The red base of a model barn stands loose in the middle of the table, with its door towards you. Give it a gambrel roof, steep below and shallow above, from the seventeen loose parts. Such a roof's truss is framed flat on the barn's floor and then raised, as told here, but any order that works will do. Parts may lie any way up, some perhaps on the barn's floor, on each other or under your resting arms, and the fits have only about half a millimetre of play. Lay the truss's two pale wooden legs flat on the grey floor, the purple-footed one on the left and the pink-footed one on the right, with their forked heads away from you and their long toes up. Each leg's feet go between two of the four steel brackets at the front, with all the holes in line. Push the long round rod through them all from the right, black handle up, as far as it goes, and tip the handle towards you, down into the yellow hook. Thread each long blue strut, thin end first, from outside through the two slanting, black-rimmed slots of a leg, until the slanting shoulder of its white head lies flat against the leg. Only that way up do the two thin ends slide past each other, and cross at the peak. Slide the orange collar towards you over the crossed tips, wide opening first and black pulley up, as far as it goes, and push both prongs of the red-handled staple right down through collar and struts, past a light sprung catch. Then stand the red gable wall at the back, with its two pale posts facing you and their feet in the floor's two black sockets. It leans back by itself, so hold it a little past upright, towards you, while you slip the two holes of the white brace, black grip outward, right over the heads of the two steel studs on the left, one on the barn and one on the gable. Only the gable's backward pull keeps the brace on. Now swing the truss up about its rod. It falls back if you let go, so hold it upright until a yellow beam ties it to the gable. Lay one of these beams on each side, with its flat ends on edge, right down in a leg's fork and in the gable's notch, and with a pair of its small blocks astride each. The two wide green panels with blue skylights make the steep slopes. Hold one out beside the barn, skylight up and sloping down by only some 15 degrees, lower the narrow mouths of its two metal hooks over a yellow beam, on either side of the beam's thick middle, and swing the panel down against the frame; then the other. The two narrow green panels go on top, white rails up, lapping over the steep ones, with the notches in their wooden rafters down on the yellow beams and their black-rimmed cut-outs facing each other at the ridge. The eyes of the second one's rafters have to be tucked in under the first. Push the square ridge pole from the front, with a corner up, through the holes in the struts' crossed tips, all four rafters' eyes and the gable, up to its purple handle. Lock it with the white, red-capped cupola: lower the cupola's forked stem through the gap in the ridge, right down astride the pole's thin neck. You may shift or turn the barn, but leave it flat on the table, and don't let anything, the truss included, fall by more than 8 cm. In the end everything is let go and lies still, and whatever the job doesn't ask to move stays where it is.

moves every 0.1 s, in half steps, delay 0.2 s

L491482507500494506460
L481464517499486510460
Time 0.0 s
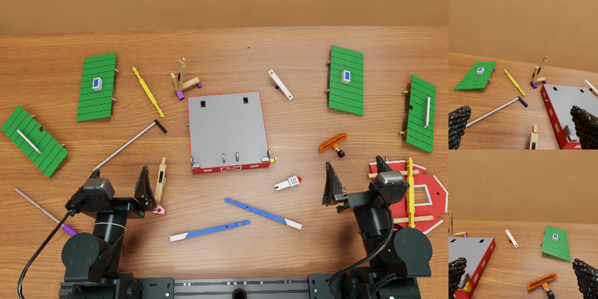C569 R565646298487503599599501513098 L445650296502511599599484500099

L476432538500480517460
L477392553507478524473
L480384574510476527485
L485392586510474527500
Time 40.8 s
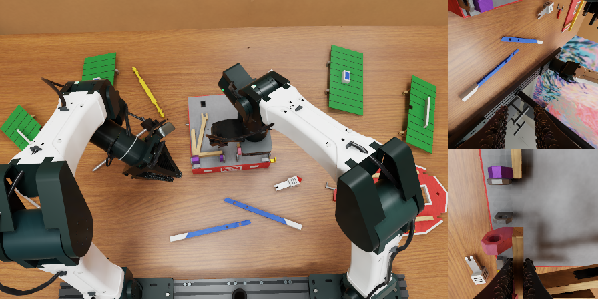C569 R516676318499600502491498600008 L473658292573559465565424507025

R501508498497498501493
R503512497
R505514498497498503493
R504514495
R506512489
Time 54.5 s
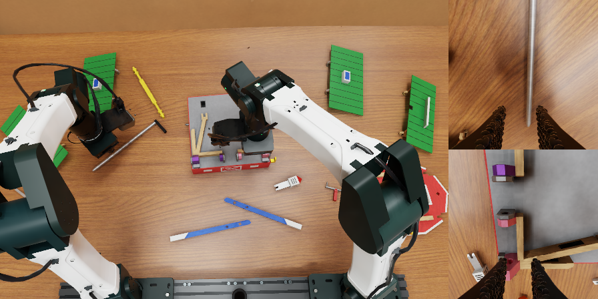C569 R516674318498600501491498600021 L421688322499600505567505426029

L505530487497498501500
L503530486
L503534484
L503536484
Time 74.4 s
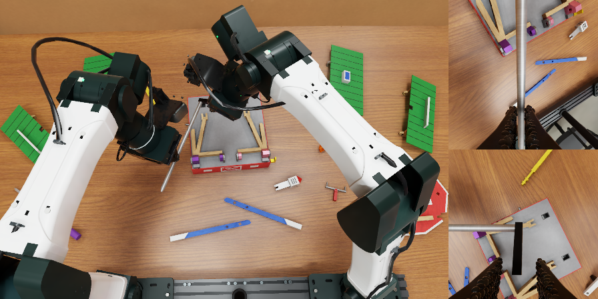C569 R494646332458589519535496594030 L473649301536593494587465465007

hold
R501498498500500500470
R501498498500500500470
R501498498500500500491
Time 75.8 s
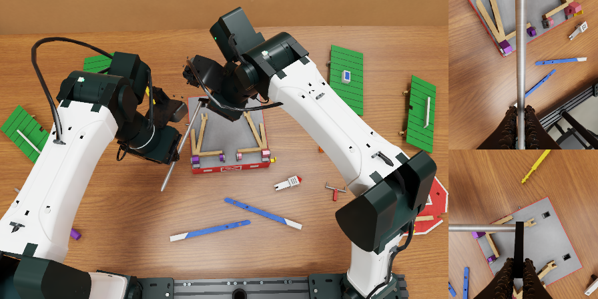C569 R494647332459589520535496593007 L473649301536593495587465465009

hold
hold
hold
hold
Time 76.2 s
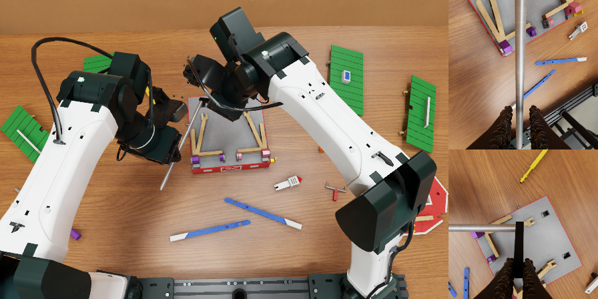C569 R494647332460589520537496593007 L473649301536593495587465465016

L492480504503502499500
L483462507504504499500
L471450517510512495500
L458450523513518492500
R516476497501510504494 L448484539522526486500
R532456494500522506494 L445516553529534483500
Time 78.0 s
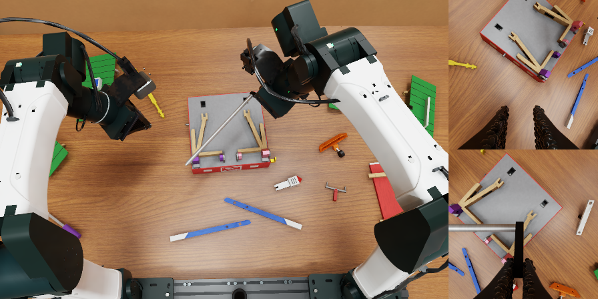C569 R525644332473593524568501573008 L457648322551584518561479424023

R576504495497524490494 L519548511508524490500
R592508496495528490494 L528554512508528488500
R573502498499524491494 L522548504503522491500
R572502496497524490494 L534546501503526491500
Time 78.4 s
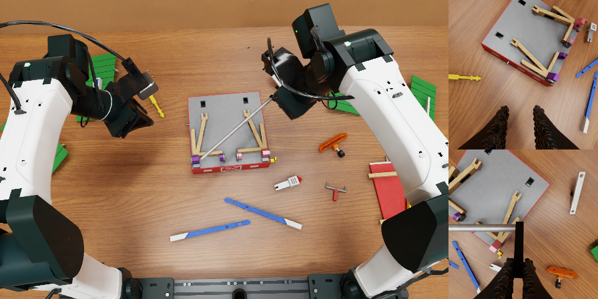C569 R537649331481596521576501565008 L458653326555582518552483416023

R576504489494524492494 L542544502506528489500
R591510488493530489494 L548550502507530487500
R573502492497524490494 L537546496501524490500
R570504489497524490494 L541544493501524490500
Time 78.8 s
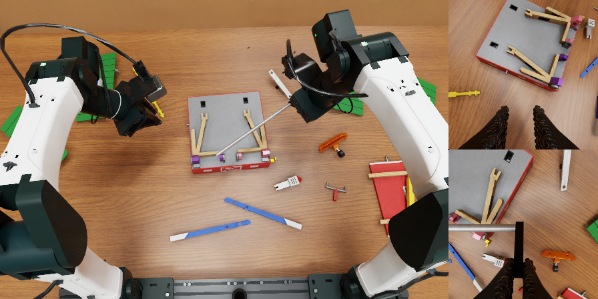C569 R547653330485598516582503557008 L463656328559579516542487410023

R575506486494526492494 L548544496504528489500
R589512483493530491494 L557548495505532487500
R570504489496524492494 L543542492500524489500
R569506486495524490494 L542538494502524488500
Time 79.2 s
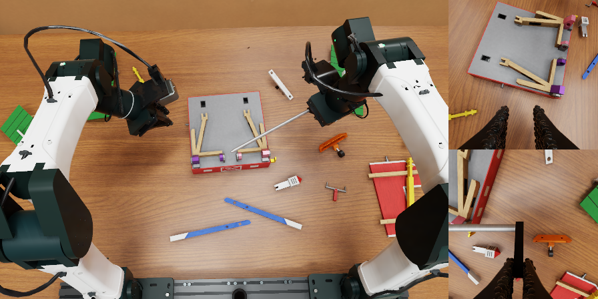C569 R557657327490599512589503546008 L469660329563577511530489405023

R572510481494528492494 L547536498505526487500
R586518477491532490494 L559538500507530487500
R590524472489534490494 L567540502507532487500
R585528469488532487494 L571534510509532486500
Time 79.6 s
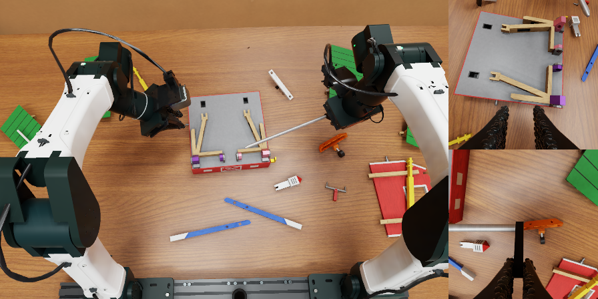C569 R568661324494600507594503535008 L477664328567574504517490402023

R580534465485530488494 L571530514512532485500
R570538465485528488494 L574534513511530487500
R561544466484524490494 L579540511508530488500
R552552465482522491494 L581544510506528489500
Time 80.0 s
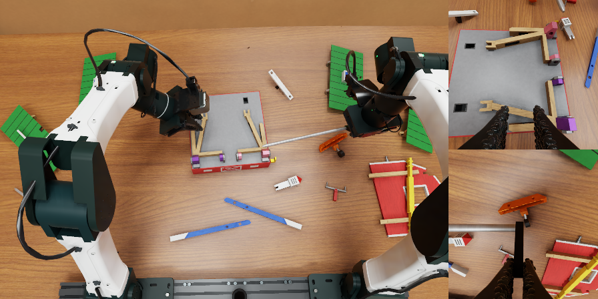C569 R579665319498600499598502520008 L488669330571571497501494400023

R537556479487516493494 L578554508505526491500
R521560488491510495494 L573562504505522493500
R511544493496506494494 L548550502502516494500
R510526495496504494494 L526550499499508497500
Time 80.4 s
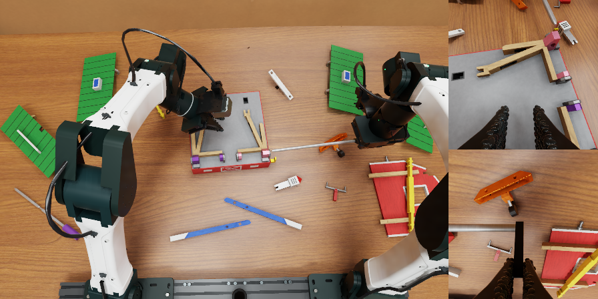C569 R584673315499600493599502513008 L501675332571569490487499401023

R511514498496504494494 L511552504
R511512498496504494494 L500562500497502501500
R511512500496504494494 L489574488491502507500
R511512500496504494494 L489566483490502509500
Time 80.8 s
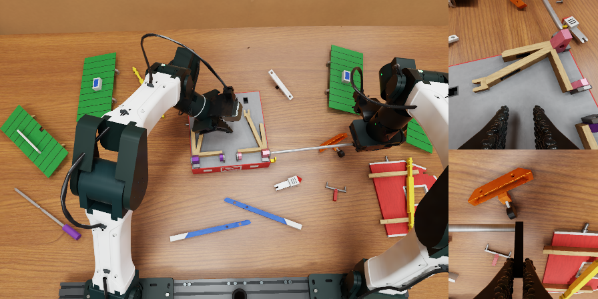C569 R584675314499600493599502512008 L504680333572569489484502401023

R511512500498504495494 L483564481490502511500
R511508500498502495494 L482562479492502512500
R509506499 L483564477489502513500
R509504499 L483560477490502511500
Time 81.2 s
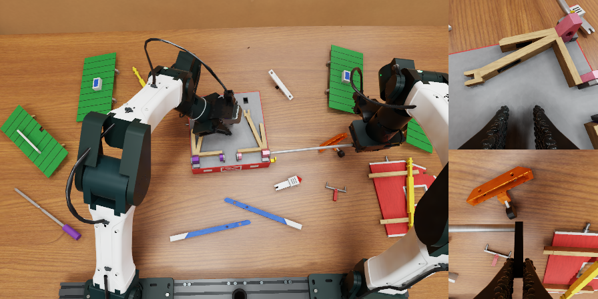C569 R584676314499600492599502512008 L503685333569571488484499401023

R509504499 L483564477489502513500
L481568474486500514500
R496494501 L478574473486500514500
R492492504502498505494 L476580471486500516500
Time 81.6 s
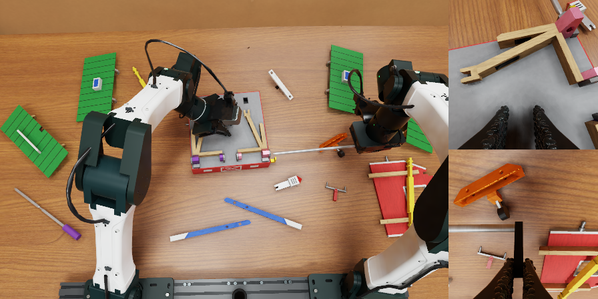C569 R586677314503599490599498510008 L503685333569572488484500401023

R492492504502498505494 L476584471485500518500
R492492504502498505494 L475582468485500518500
R492492504 L477582469483500517500
R494492504 L477582469483500517500
R494492504 L477582469485500518500
R496492505 L477582469485500518500
R498492506 L477582469485500518500
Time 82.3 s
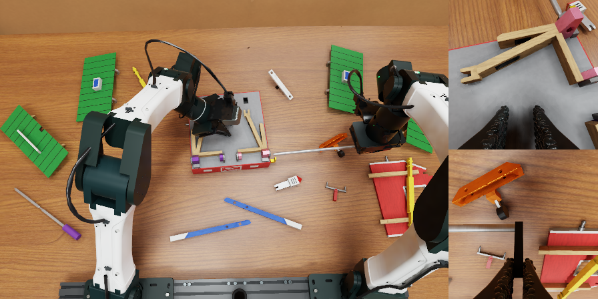C569 R585677314503599490599498510008 L503685333569571488484500401023

R499492504 L477582469485502518500
R501492504 L477582469485502518500
R501494504 L477582469485500518500
R501494503 L477582469485500518500
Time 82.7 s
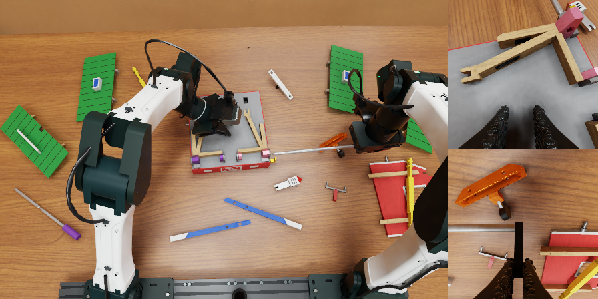C569 R585677314502599490599499510008 L503685333569571488484500401023

R500496500 L477582469483500517500
R500496500 L477582469483500517500
L477582469485500518500
L477582469485500518500
L477582469485500518500
L477582469485502518500
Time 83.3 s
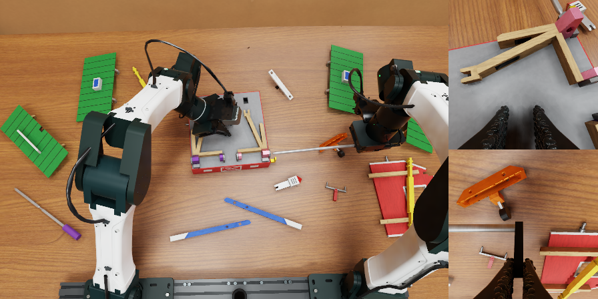C569 R585677314502600491599499511008 L503685333569571488484500401023

L477582469485502518500
L476582471485500518500
R494500500 L477582469485500518500
R487498500502502501494 L477582469483500517500
R484498498 L477582469483500517500
R480500497 L477582469485500518500
R474506495 L477582469485500518500
R473510493 L477582469485500518500
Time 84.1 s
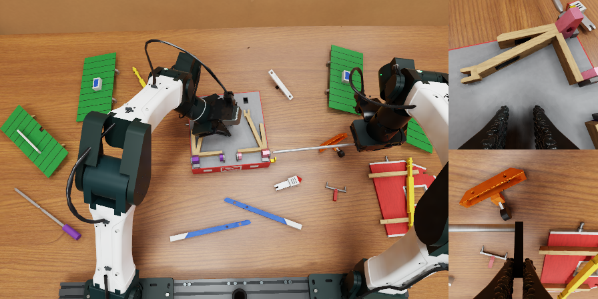C569 R584675315502600493599499511008 L503685333569571488484500401023

R478510490 L477582469485502518500
R472512488496502505494 L477582469485502518500
R468514489495502507494 L477582469485500518500
R464514487495502509494 L476582471485500518500
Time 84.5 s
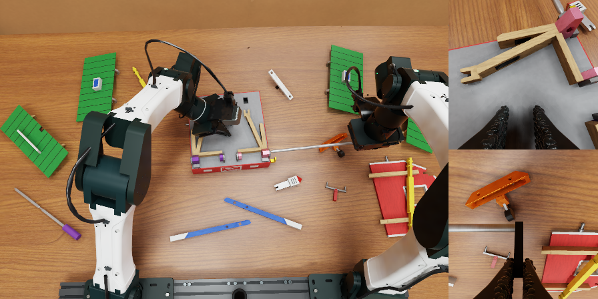C569 R583674315503600494599498511008 L503685333569571488484500401023

R464516487495502509494 L477582469483500517500
R466516488495502509494 L477582469485500518500
R466518488495502509494 L477582469485500518500
R466518488495502509494 L477582469483500517500
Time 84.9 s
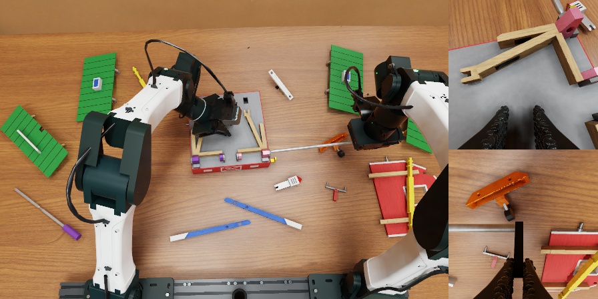C569 R583674315504600494599497511008 L503685333569571488484500401023

R466518488494502511494 L477582469485500518500
R466518488494500511494 L477582469485500518500
R469516491494500511494 L477582469485500518500
R491508495 L477582469485502518500
R501506498 L477582469485502518500
R500506500 L476582471485500518500
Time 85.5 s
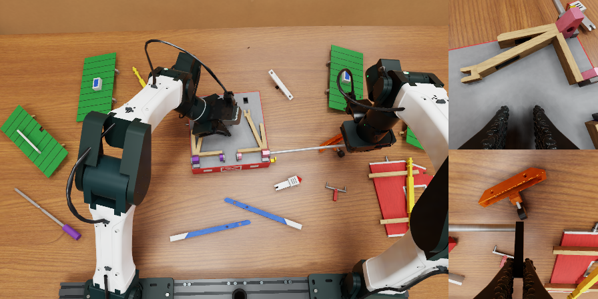C569 R579675314501600492599500511008 L503685333569571488484500401023

R500506500 L476582471485500518500
R500506500 L477582469483500517500
R500506500 L477582469485500518500
R500504500 L477582469485500518500
L477582469483500517500
L477582469485500518500
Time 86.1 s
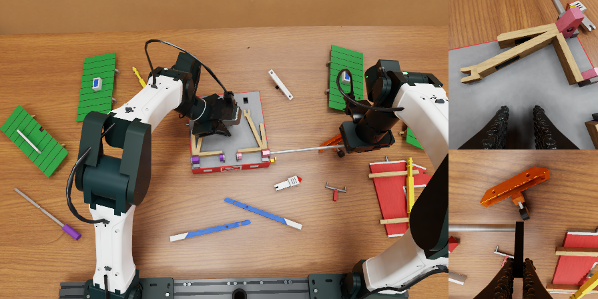C569 R578676314499600491599502510008 L503685333569571488484500401023

L477582469485500518500
L477582469485500518500
L477582469485502518500
L477582469485502518500
L477582469485500518500
L476582471485500518500
L477582469483500517500
L477582469485500518500
L477582469485500518500
R497498501 L477582469483500517500
R492498499 L477582469485500518500
R485498499500500500494 L477582469485502518500
R484496498499502502494 L477582469485500518500
R478496496 L477582469485500518500
R473494497497504503494 L477582469483500517500
R470494494497504503494 L477582469485500518500
R476494496497504503494 L476582471485500518500
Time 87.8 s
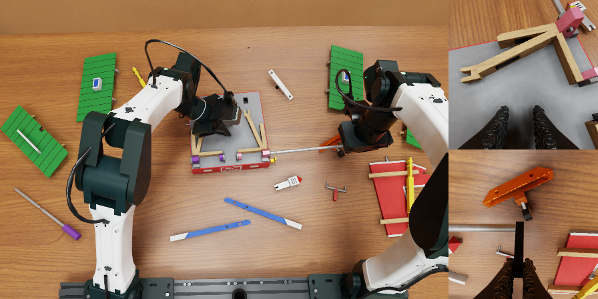C569 R577676314499600491599502510008 L503685333569571488484500401023

R473494499 L477582469485500518500
R473494499 L477582469485500518500
R468492499 L477582469485500518500
R471492498 L477582469485502518500
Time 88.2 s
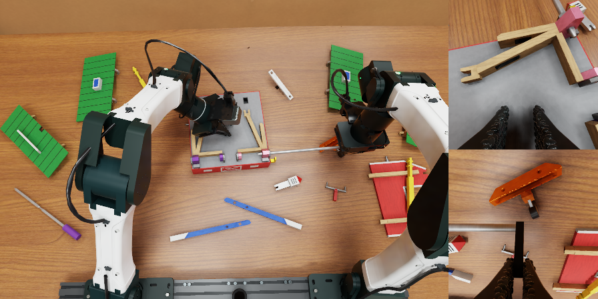C569 R575676313498599489600503509008 L503685333569571488484500401023

R471492498 L477582469485502518500
R471492498 L477582469485500518500
R471492498 L477582469485500518500
R473492497 L477582469485500518500
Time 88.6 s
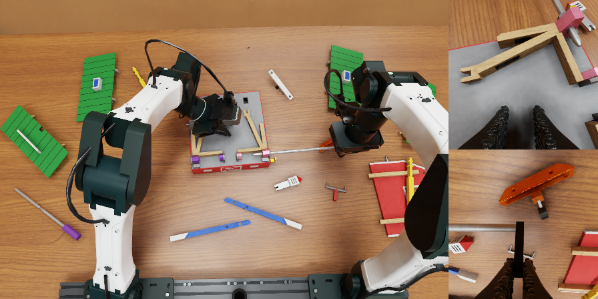C569 R571676313498599489599503510008 L503685333569571488484500401023

R475492498 L477582469483500517500
R473492497 L477582469485500518500
R472492496 L477582469485500518500
R472492496 L477582469485502518500
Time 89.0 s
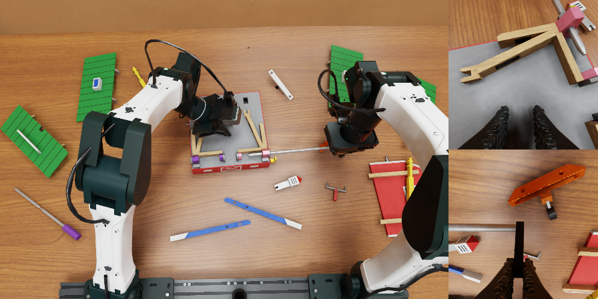C569 R569676313498599489599504510008 L503685333569571488484500401023

R473492497 L477582469485502518500
R474492495 L477582469485500518500
R474492495 L476582471485500518500
R476492496 L476582471483500517500
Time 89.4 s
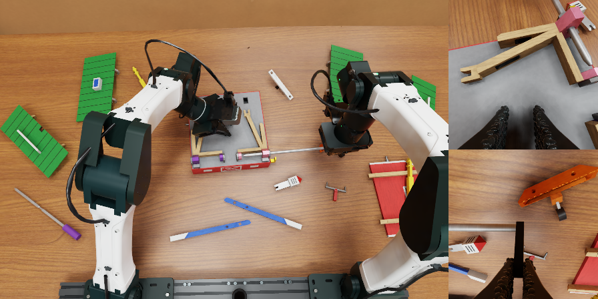C569 R565676312497599489599504510008 L503685333569571488484500401023

R476492496 L477582469485500518500
R476492496 L477582469485500518500
R474492495 L477582469483500517500
R476492496 L477582469485500518500
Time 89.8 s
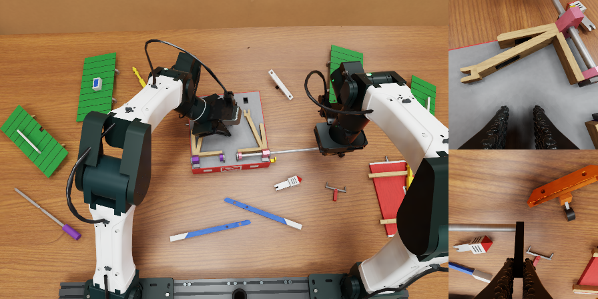C569 R563676312497599489599504510008 L503685333569571488484500401023

R474492495 L476582471485500518500
R470492494 L477582469485500518500
R464492494 L477582469485502518500
R460492494 L477582469485502518500
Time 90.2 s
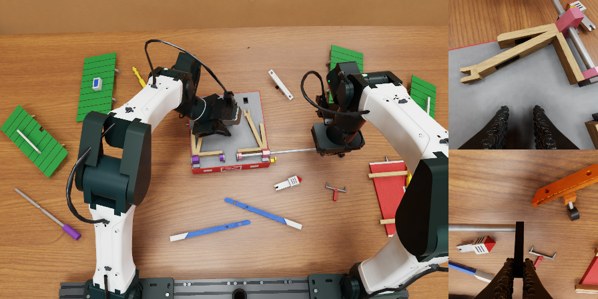C569 R562676312498599489599503510008 L503685333569571488484500401023

R456492493 L477582469485500518500
R454494492501502504494 L476582471485500518500
R500500500500500500494 L477582469483500517500
R500500500 L477582469485500518500
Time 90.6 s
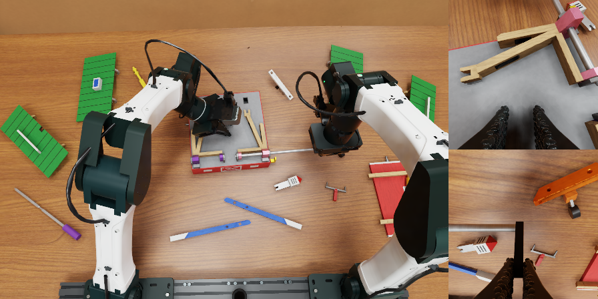C569 R559676312500599489600501509008 L503685333569571488484500401023

L477582469485500518500
L477582469485500518500
L477582469485500518500
R494500498 L477582469485502518500
R488500498501500503494 L477582469485502518500
R484500497 L477582469485500518500
R480500495500502506494 L476582471485500518500
R475500493502502507494 L477582469483500517500
R468500493501502509494 L477582469485500518500
R465500492501502509494 L477582469485500518500
R458500492501502509494 L477582469485500518500
R455500490501502509494 L477582469485500518500
R450500491501502509494 L477582469485500518500
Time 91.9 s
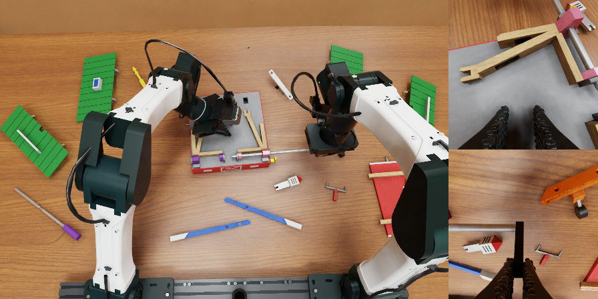C569 R558676312500599489600501509008 L503685333569571488484500401023

R449500488501502509494 L477582469485502518500
R500500500500500500494 L477582469485502518500
R500500500 L477582469485500518500
L476582471485500518500
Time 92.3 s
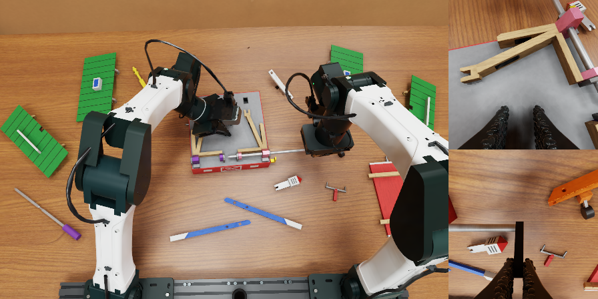C569 R556676311500599489600501510008 L503685333569571488484500401023

L477582469483500517500
R492500499 L477582469485500518500
R487500500501500503494 L477582469485500518500
R484500498503502503494 L477582469485500518500
R478498496502502505494 L477582469485500518500
R472498494504502506494 L477582469485500518500
R468498495504502508494 L477582469485502518500
R462498493506502508494 L477582469485502518500
R462498493506502508494 L477582469485500518500
R458498494504502508494 L477582469485500518500
R456498493503502510494 L477582469483500517500
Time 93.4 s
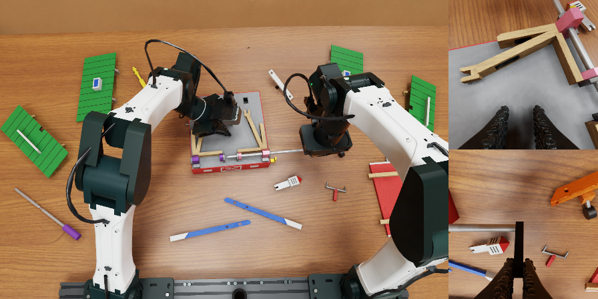C569 R555676311500600490600501510008 L503685333569571488484500401023

R453498494503502510494 L477582469485500518500
R454498492502504507494 L477582469485500518500
R451498493502504507494 L477582469485500518500
R451498493501504509494 L477582469485502518500
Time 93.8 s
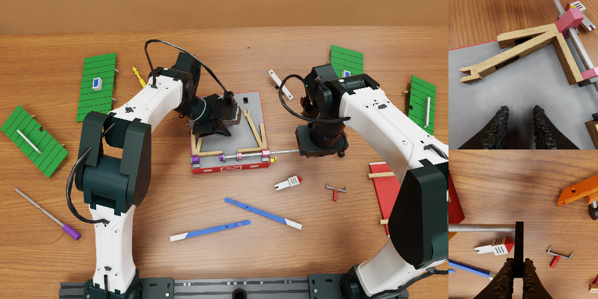C569 R552676311500600491600501510008 L503685333569571488484500401023

R458498494501504509494 L477582469485502518500
R463498496500504506494 L477582469485500518500
R461498495500502506494 L477582469485500518500
R457498495500502506494 L477582469485500518500
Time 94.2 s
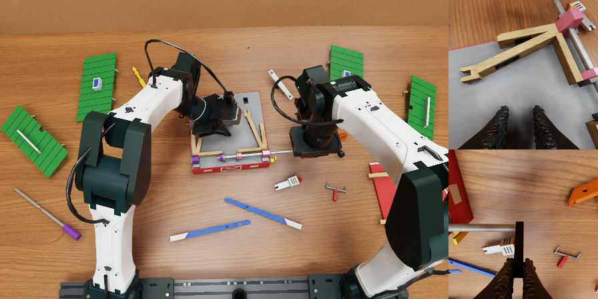C569 R549676310500600491600501509008 L503685333569571488484500401023

R461498497500502506494 L477582469485500518500
R461498497500502506494 L477582469485500518500
R461498497500502506494 L477582469485502518500
R461496497500502506494 L477582469485502518500
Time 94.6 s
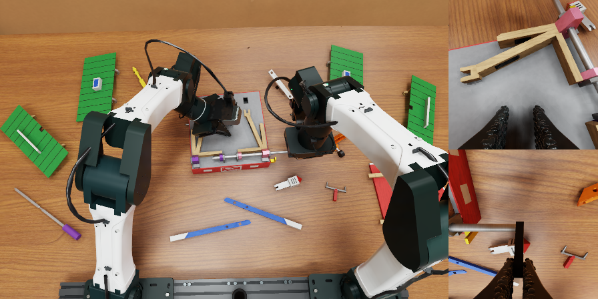C569 R546676310499600492600501509008 L503685333569571488484500401023

R461496497500502506494 L476582471485500518500
R463496496498502506494 L477582469485500518500
R463496496498502506494 L477582469485500518500
R461496497500502506494 L477582469483500517500
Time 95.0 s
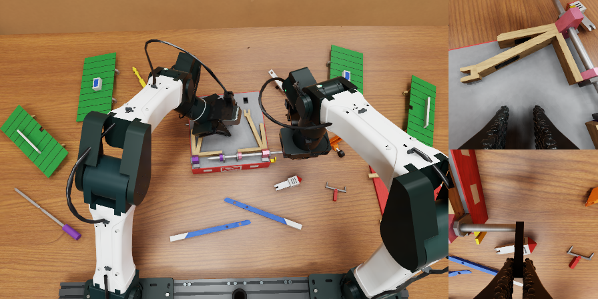C569 R543676310499600492600501509008 L503685333569571488484500401023

R460496499500502506494 L477582469485500518500
R461496497 L477582469485500518500
R461496497 L477582469485500518500
R458496498 L477582469485502518500
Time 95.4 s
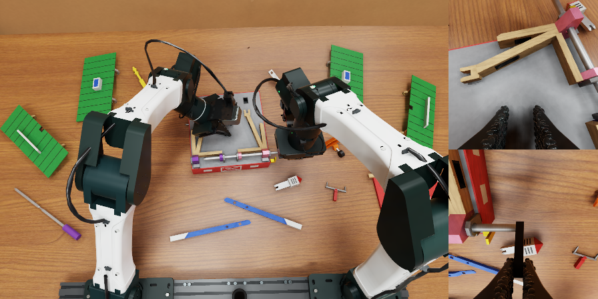C569 R540676310499600492600502509008 L503685333569571488484500401023

R459496496 L477582469485502518500
R463496497 L476582471485500518500
R463496497501502503494 L477582469485500518500
R463498497 L477582469485500518500
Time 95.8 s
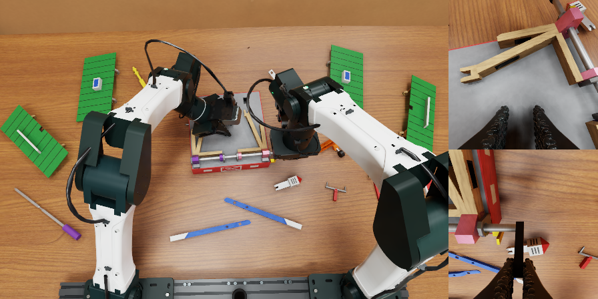C569 R537676309499600492600502509008 L503685333569571488484500401023

R463498497500502500494 L477582469483500517500
R465498498 L477582469485500518500
R470498500501502498494 L477582469485500518500
R474498501502500501494 L477582469485500518500
